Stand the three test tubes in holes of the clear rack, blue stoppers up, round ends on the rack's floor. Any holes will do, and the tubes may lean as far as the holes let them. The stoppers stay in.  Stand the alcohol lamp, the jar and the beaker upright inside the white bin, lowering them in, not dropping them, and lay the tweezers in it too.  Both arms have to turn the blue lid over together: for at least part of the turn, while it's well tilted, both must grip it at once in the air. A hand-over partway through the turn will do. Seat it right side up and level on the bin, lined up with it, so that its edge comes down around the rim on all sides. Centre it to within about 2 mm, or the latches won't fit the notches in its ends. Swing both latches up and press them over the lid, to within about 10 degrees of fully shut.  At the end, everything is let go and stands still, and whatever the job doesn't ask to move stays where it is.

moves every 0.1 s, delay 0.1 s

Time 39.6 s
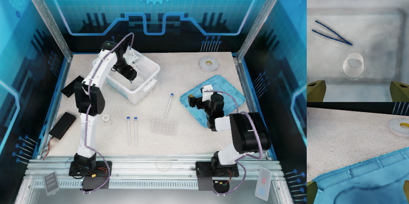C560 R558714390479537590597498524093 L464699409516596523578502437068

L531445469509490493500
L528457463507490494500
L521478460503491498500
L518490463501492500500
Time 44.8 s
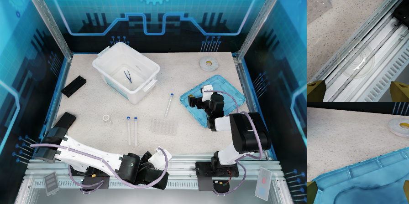C560 R558714390479537590597498524093 L502707291543584534567496426068

L505510506505497500500
L504508505505497500500
L503504503503498499500
L502500502
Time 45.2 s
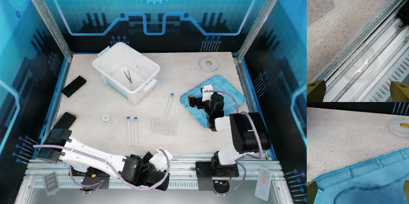C560 R558714390479537590597498524093 L503710292541583538568499427068

L501499501
hold
hold
hold
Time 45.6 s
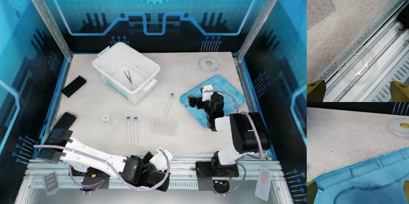C560 R558714390479537590597498524093 L504710292542582539569499428068

L503505503499500500479
L506509506499500500479
L509515509499500500488
L510517510
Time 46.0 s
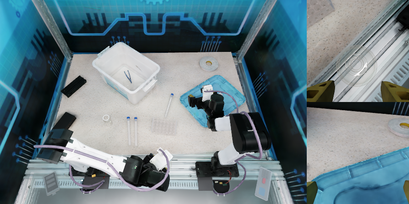C560 R558714390479537590597498524093 L505711293543581539570498428048

L510517509
L509511504499503501500
L508509502498504501500
L507508501498504501500
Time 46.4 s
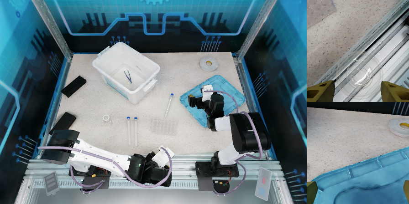C560 R558714390479537590597498524093 L507715296542581541571499429048

L506510502498503501500
L505512502498503502500
L505512502498503502500
L505511502498503502500
